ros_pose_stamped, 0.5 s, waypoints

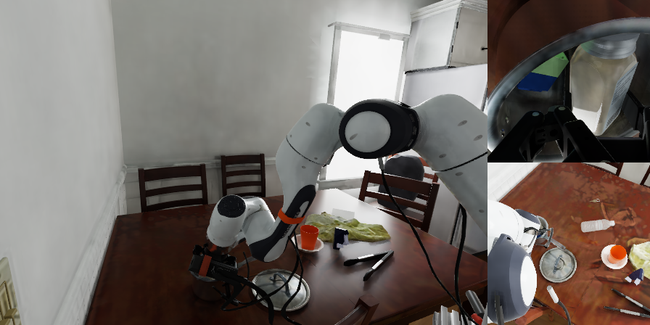R 714 47 58, 46 -21 -86, 79 54 29, 54. Camera 182 574 601, 59 -78 -22, -79 -61 3
pose: {position: {x: 0.7139, y: 0.0468, z: 0.0581}, orientation: {x: 0.476, y: 0.839, z: 0.025, w: 0.260}}
gripper: {position: 0.0543}

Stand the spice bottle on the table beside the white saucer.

pose: {position: {x: 0.6998, y: 0.0397, z: 0.1269}, orientation: {x: 0.478, y: 0.840, z: 0.019, w: 0.255}}
gripper: {position: 0.0142}
